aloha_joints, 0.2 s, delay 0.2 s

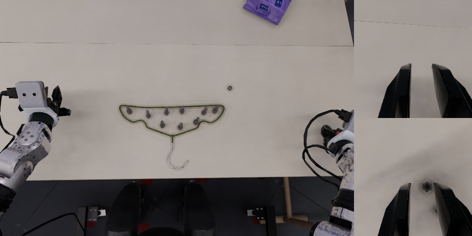R joints -37 -59 12 42 56 48 5, 362 -393 44, 61 -16 -77, -28 -96 -2, 24. L joints -6 74 -17 -6 -84 11 26, 339 334 93, 85 21 -48, 24 -97 0, 22. Camera 151 24 719, 26 -1 -97, 15 -99 5
[-0.100, 1.297, -0.291, -0.106, -1.468, 0.185, 0.448, 0.27, -0.652, -1.029, 0.211, 0.729, 0.976, 0.841, 0.089, 0.30]

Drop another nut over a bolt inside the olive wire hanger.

[-0.100, 1.297, -0.291, -0.106, -1.468, 0.185, 0.448, 0.27, -0.663, -1.029, 0.224, 0.772, 0.954, 0.824, 0.101, 0.30]
